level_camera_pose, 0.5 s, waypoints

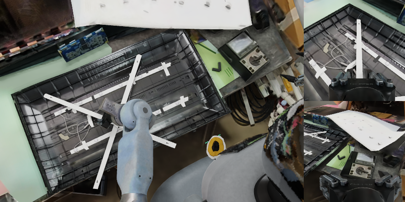R 491 1185 533, -64 58 51, 61 -2 79, 103. L -207 1308 373, -54 81 22, 37 0 93, 34. Camera 1350, 0 95 31, 100 0 0
R623796383436558551561498579103 L448827343446581522537500593034

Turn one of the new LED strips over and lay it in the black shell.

L449829344446582522537500593000
